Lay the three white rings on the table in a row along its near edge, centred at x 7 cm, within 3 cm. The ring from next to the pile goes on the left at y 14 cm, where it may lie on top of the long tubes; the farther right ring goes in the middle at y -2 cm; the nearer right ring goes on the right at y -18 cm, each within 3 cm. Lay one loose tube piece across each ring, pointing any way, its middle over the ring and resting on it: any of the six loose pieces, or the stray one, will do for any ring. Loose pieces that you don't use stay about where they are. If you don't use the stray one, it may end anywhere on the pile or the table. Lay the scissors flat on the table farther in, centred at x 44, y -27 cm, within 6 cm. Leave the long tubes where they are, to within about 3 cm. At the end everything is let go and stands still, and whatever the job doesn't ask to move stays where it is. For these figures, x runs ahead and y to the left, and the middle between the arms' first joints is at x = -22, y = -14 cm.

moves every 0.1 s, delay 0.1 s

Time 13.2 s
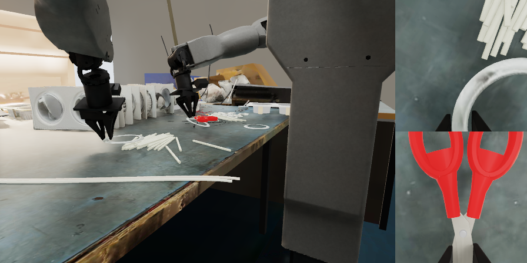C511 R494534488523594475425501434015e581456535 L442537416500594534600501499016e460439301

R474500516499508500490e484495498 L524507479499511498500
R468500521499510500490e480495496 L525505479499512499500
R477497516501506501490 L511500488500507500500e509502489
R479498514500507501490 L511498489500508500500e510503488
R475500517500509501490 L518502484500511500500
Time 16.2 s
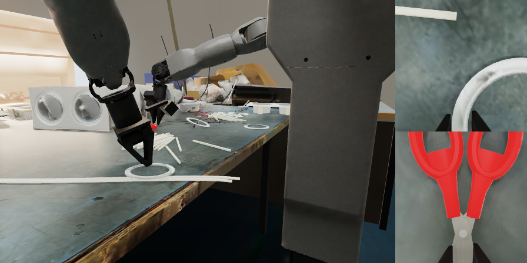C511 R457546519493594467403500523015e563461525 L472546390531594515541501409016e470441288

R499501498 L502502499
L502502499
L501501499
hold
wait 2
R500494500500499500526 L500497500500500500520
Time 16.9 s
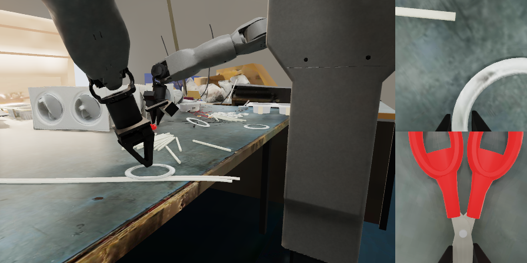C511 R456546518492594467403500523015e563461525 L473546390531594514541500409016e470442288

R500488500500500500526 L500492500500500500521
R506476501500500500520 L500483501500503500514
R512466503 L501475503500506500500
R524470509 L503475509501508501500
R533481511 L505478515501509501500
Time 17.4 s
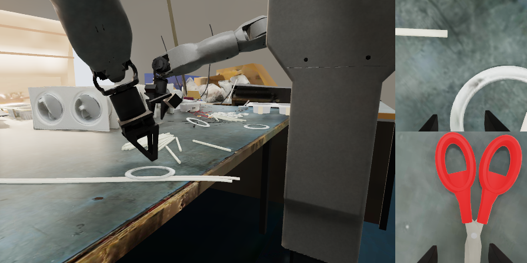C511 R458540515493594466402500520039e566459527 L475542390534593511536498407035e470441288

R540489511 L510481518501509501500
R530498506 L507487515502506501500
R529501504 L510491520502506500500
R532501502 L513495522500507500500
R540500501e540500509 L516495528501509500500
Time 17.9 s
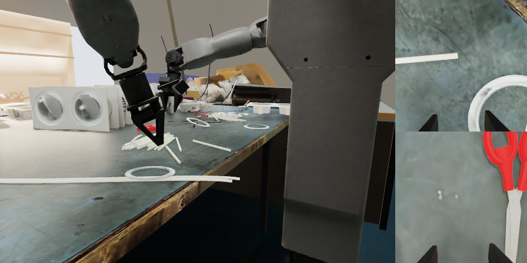C511 R472533518492594467402499521039e582455536 L479535396534594507523499403035e467442292

R532502507e531501506 L512496522502506500500
R533504507 L511497518501506500500e497514514
R536503504 L513498519500508500500
R539500501 L516500522501509500500
R530501505 L514499519501507500500
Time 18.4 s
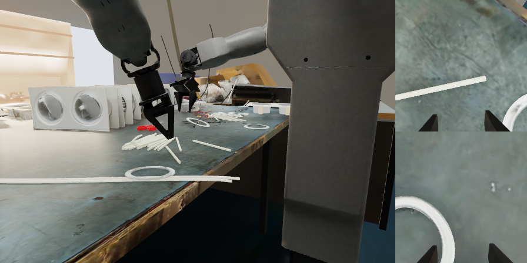C511 R488532518492594466402499520039e597454539 L485534406534594503510499400035e464448301

R531502506 L511499516501506500500
R534501505 L510498516500508500500
R540499501 L511499518500509500500
R531501504 L508499516501506500500
R531502506 L509498516501507500500
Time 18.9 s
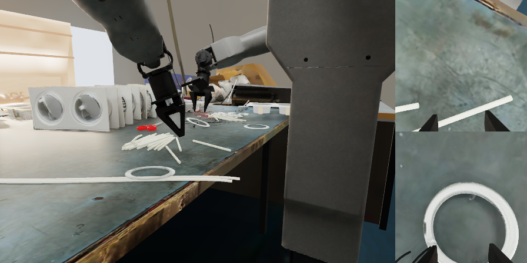C511 R503533519492594467402499521039e611450541 L491534413535594498496500400035e461453310

R533501503 L509499515500509500500
R534500501 L508499515500509500500
R539502505e534491498 L512498520501510500500
R539501504e535490498 L513499520501512500500
R530503502 L508499515501509500500
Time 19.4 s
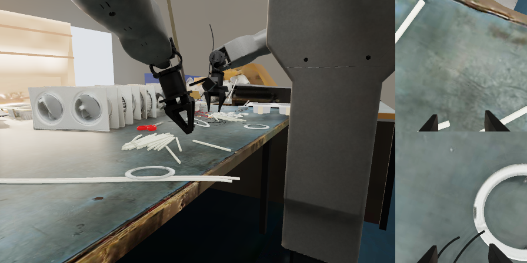C511 R517533520491594467402499522039e624446541 L496534420534594493481499402035e459457320

R529503502 L508498514501509500500
R527500502 L508499514501512501500e499508521
R530500501500501500500 L508500516500514501500
R533501504 L512498519501514500500
R530501503 L511498517501514499500
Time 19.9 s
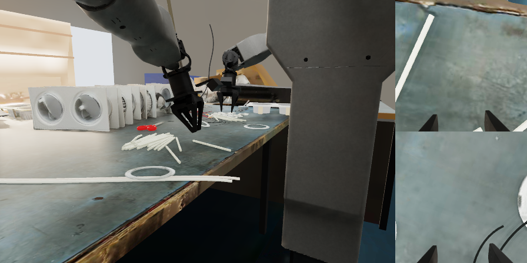C511 R530533521491594467403499522039e635441541 L500534426532594486460500408035e458461331

R526500502 L508498515501514500500
R522500502 L506499514500513500500
R521500501 L508499513500513500500
R515500501 L505498510501508500500
R512500501 L504498508501507500500
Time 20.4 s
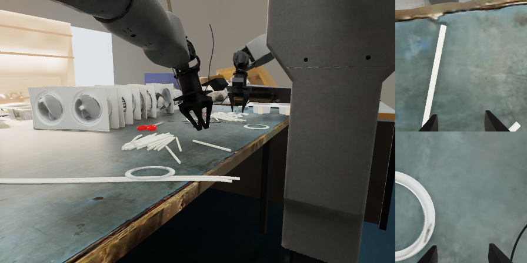C511 R541533522492594467403499523039e643435540 L504534433528594479440500420035e457463342

R511500501 L503499507500508500500
R512500501 L503500507500508501500
R510500501 L504498507501505500500
R508500501 L503498505500505500500
R508500500 L502499504500506500500
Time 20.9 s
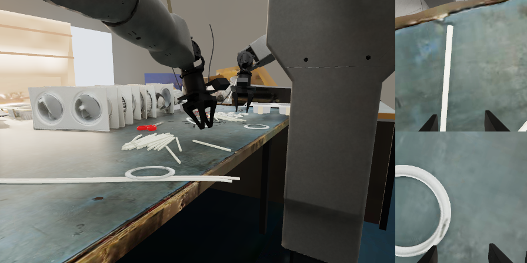C511 R545533522492594467403499523039e646433539 L506534435525594476431500427035e457463348

R510500500 L503499506500507500500
R511500501 L504498507500507500500e496495514
R508500501 L501498505500504500500e496495510
R504500501 L500498504
R502500500 L499499502
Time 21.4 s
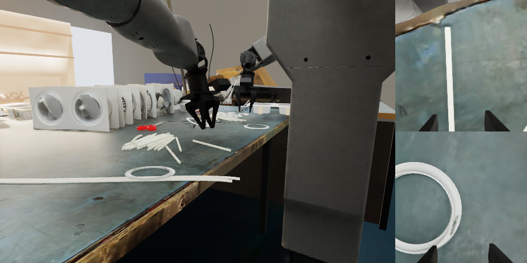C511 R548533522492594467403499523039e648431539 L507534436522594473424499435035e456463352

hold
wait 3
R502509494 L502505502
R502517489 L504512503
R502521486 L506515502
R500520487 L508515502500499500500
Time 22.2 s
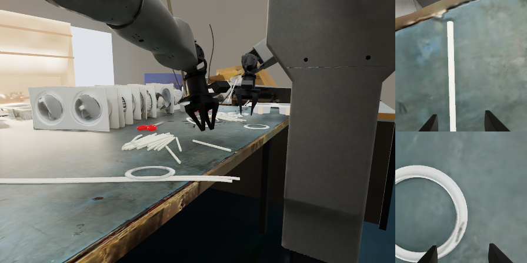C511 R549536521491594467403499523039e649432538 L507536437523594474425500434035e457463353

R498517491500501500500 L507514501
R499516495 L506514500
R499515497 L505512499
R498513497 L504510499500499500500e507511497
R498509498 L503507499e507510496
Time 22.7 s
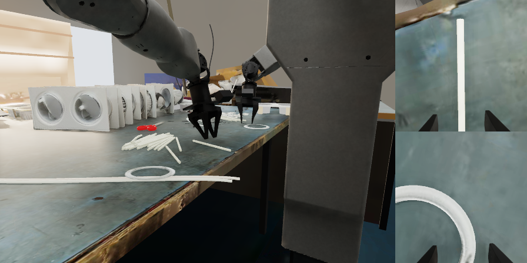C511 R549544515491594466403499524039e646436538 L509542438523594474426500433035e459467354

R498506500 L504508498
R499504501 L501508498
R499503501 L500506499
R499503500 L501506499
R499504500 L503507499
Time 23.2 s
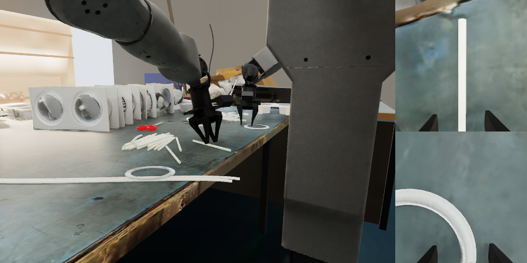C511 R549546515491594466403500524039e646437538 L510545438523594474426500432035e461470353

R498504501 L503506500
R499504500 L502505499
R499504500 L502504499
R499504500 L501503499e504506498
R499503500 L502502499e504505498
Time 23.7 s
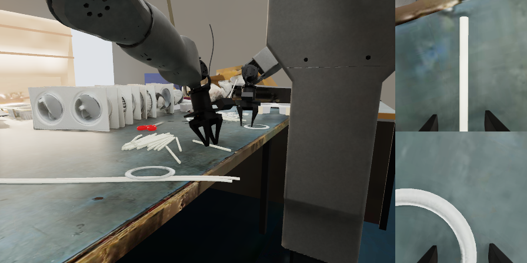C511 R549547515491594466403500524039e645438538 L510547438523594475426500432035e462471353

R499503501 L503503498
R499504500 L501502499
R499503500 L501502499
R499503500 L501502499
R499503500 L501501499
R499503500 L501501499
R499503500
R499503500
R499503500
R499503500
R499503500
R499502500500500500471 L501501500500499500470
R499501500500500500471 L501501500500499500470
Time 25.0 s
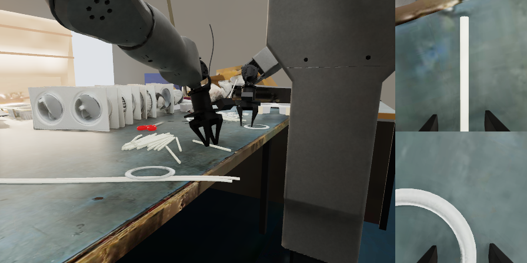C511 R549547515492594466403501524033e645438538 L511547438524594475426501432028e462472352

R496500501501500502483 L498501497499500501484
R496499501 L497500498
R497499501 L497500498
R497499501 L497500498
R497493501500501501505 L497494498499500500506
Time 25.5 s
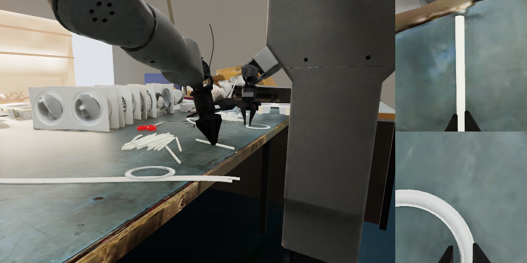C511 R550547515493594466403501523015e645438538 L512547439524594476426502433005e463472353

R497486501 L498488498
R499481500 L498481500
R500478499 L500476504
R498478497 L498476502
R497480494 L495478499
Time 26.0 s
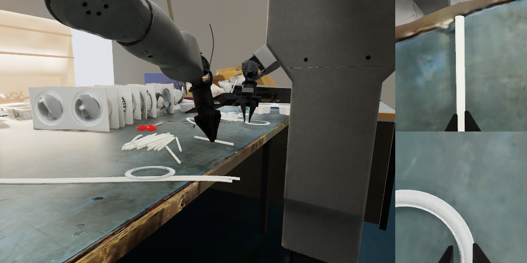C511 R549542514491594466403500524015e647436538 L511543436523593472426499433005e461470351

R499487495 L496485501
R500493499 L498491504
R502497501 L502493507
R502497501 L503494507
R502497502 L503494507
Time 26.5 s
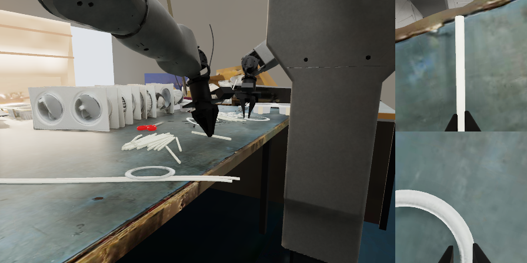C511 R548538512491594466403500524015e647434538 L509540434523593472426498433005e460468349

R501498502 L503494507
R500498501 L502495506
L501497504
L501498502
hold
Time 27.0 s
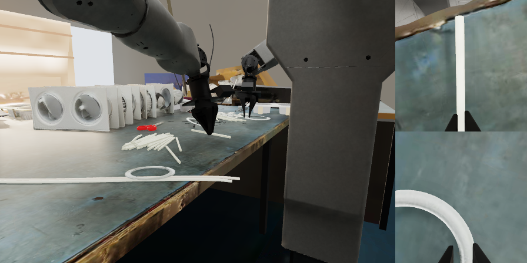C511 R548538512492594466403500524015e647434538 L509538435523594473426499433005e459467349

hold
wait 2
R493500490500503500500 L494500490500498500500
R487500479500506500500 L488500480500496500500
R482500468500506501500 L481501470500495501500
R478501461499504501500 L477503465499495501500
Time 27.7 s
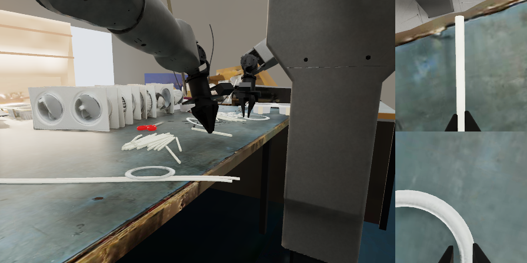C511 R546537510491594468405501531015e646435538 L508537432525594476428501431005e459466345

R479501462499504501500 L480502466499496500500
R480501463499504501500 L482501467500497500500
R481501462499504501500 L481501467500497501500
R480501462499504501500 L480502465499497501500
R486500472 L486502476
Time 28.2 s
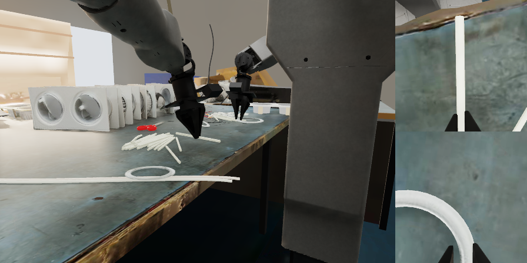C511 R537537494487594470408500539015e639443538 L499537416526594477432501426005e459460327

R485500472499502500500 L487501477499497500500
R482501469499504500500e486525493 L485501474500497500500
R481501467499504501500e485527492 L485500472500497500500
R483502459498504501500 L480502466499496501500
R486503460499506500500 L481502467499495500500
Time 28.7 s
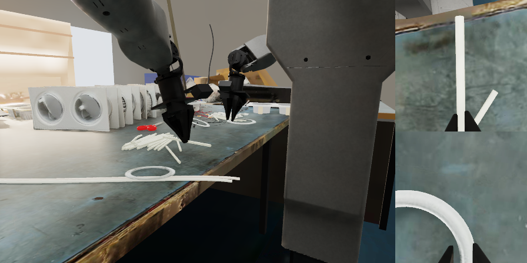C511 R528536482484594471411500546015e632453536 L492537405527594478436501423005e460455315

R488501472499504501500 L488501477499497500500e509494476
R488501472498503501500 L489501478499497500500e509494478
R485501473499506500500 L489502474499496500500
R485501471500507500500 L489502472499496500500
R485501467499506501500 L485503471499495501500
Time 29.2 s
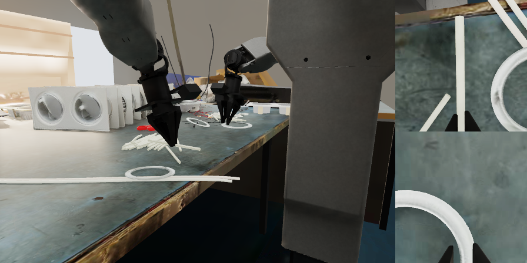C511 R523537471482595473416500555015e627461533 L486537396529594481441502419005e463450304

R488503471498507501500 L488503476499495500500
R490505475499507500500 L489503478499495500500
R492507477499507500500 L490504481499495500500
R489505482500508500500e455475522 L490505482499495500500
R480503491502510502500e458480517 L491507484499495501500
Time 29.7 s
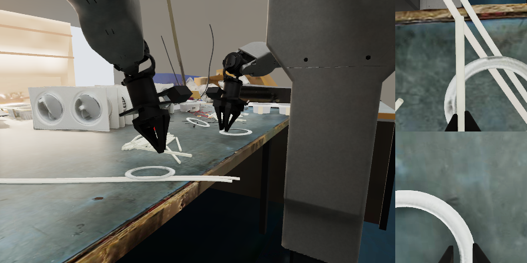C511 R520540457480594472423503564015e619468530 L481538385531594483449501414005e467445295

R482507490502511501500e463488511 L492508486499495501500
R488507492502508500500e473493506 L495506490499497500500
R491506495501505501500 L496507493500498500500
R494505497500504502500 L497508494500498500500
R499509497500504500500 L497509493499497500500
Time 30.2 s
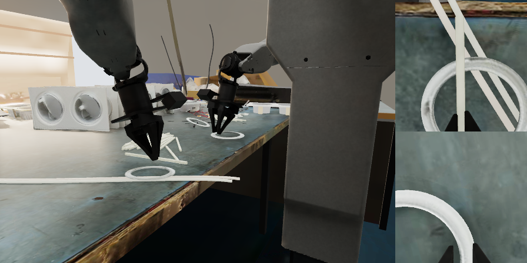C511 R514542455475594477432500573015e608464534 L478541381531594485454501411005e468443292

R502508495e494499501 L498506494
R501507495e492496503 L499506496
R495503498 L499507497
R491503501501500503500 L499509497
R497505499 L499508497
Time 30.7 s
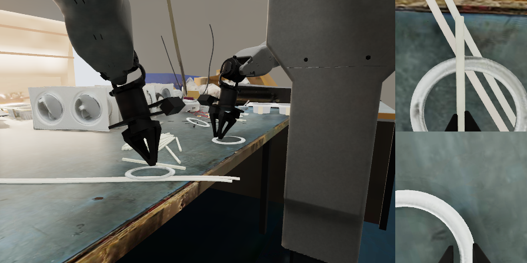C511 R515545454476594477434502575015e608464534 L477543380532594485456501410005e469444291

R498503498 L500505498
R499501497 L501503498
R498501497 L501502499
R499501497 L501502499
R499501497 L501502499
R499501498 L501502499
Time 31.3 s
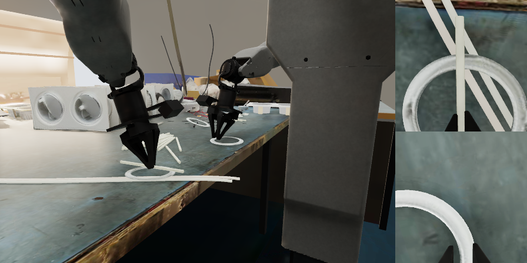C511 R514546454475594478434501575015e607464533 L476544379531594485457501410005e469444291

L501502499
hold
hold
hold
hold
R500496500499500500526 L500494500500500500531
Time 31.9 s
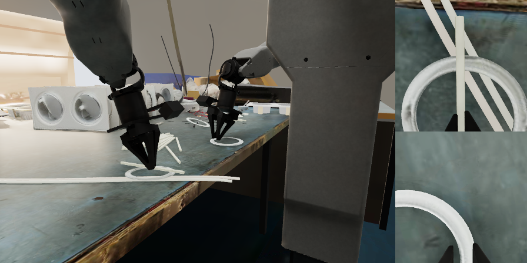C511 R514546454475594478434500575015e607465533 L477545379531594485456500410005e469444291

R500493500500500500526 L500489500500500500531
R500487501500498500517 L500484500500494501520
R500482500500496500500 L500481503500488501500
R498474505500493500500 L498481503500483501500
R496470510501490500500 L498483506500481501500
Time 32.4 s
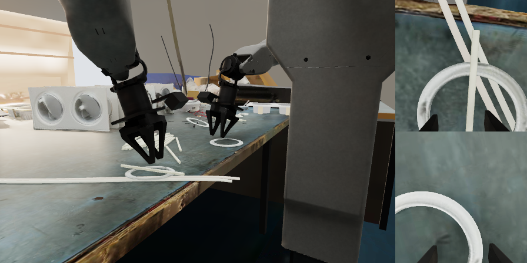C511 R514542452476594475431502572039e606462535 L478540381533594488466500406035e469442290

R491469521501489501500 L501487510500481500500
R486470530502490501500 L502490512500482500500
R488480525502494501500 L501493508501489500500
R487487529501494502500 L501494508501489500500
R487493533500491501500e504485506 L502495509500485500500
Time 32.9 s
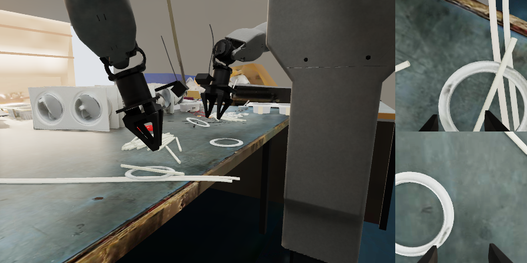C511 R511530459480594472419501559039e602450541 L479535386534594498494500400035e470440288

R491496530501494500500e507494503 L502496507500489500500
R486496531502495501500 L502496507500489500500
R490500531500492499500 L502497510500484500500
R492499524500494499500e503499500 L502497508500488500500
R483495531502494502500e504503499 L503497507500488500500
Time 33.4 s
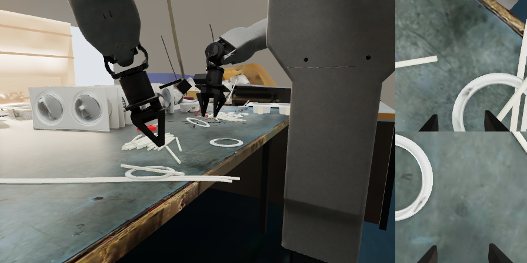C511 R507530472486594469411502546039e602445543 L480534390534594506518500402035e470440288

R489500531500491500500 L503497509500484500500
R497506530499489497500 L503497511501481500500
R489501535501490500500 L502498509500481500500e507505495
R482493533501490502500e497503499 L503499507500481500500e507505494
R485494529501489501500e497508497 L506501507500480499500
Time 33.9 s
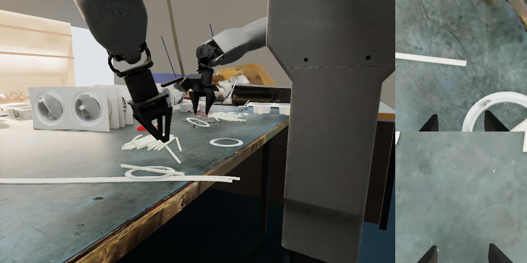C511 R501529487490594467405501530039e601443544 L480533396529594517547501412035e472442287

R493503522500489499500 L508501505499482499500
R499507517499489497500 L504499506499482500500
R493500519500489500500 L502498508500481500500
R489497520500489501500e491503498 L502498508501481500500
R489495519500489500500e491505497 L505500506500482499500
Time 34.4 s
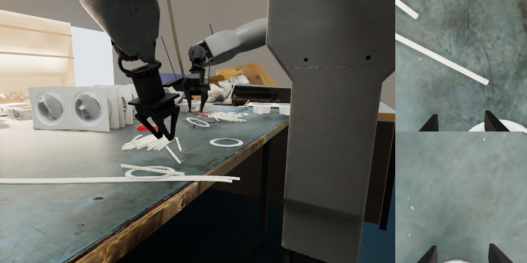C511 R497529498497594465400501510039e598445543 L482534401522594526574501433035e474443285

R492499516500489500500 L505499506500482499500
R497503512500488499500 L504499507500482499500
R495501513500489499500 L504499506500482499500
R493498514501489500500 L505500505499482499500
R492496514501489501500 L507500506500482499500
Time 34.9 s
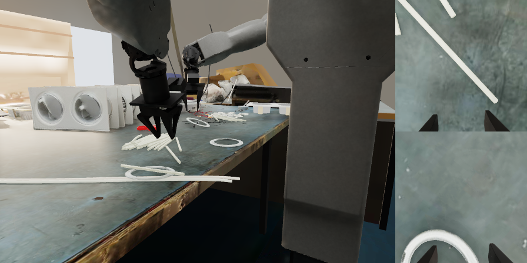C511 R494530506505594465401501489039e593446542 L481534403512594531593501463035e476446284

R493496513500489500500e491503497 L508500507500482499500
R494498513500489500500e491505497 L508500506500482499500
R494500510500489500500 L509501506500482498500
R497501509500489499500 L509501506500483498500
R498499506500493500500 L509502503500490498500
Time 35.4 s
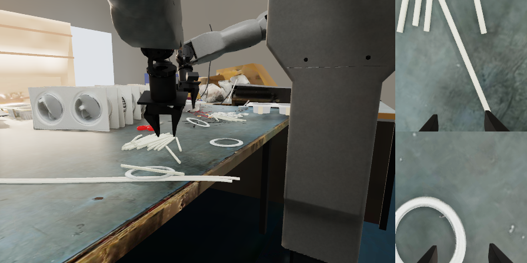C511 R491529512511594467405500469039e588446541 L481533407499594534600502497035e480453284

R496497506500494500500 L507500504500491499500
R497497508501493500500 L502498504500488500500e500505503
R495497508501493500500 L503497506501489499500
R496498506500492500500 L503497507501489499500
R497499508500492500500 L503499506501488500500
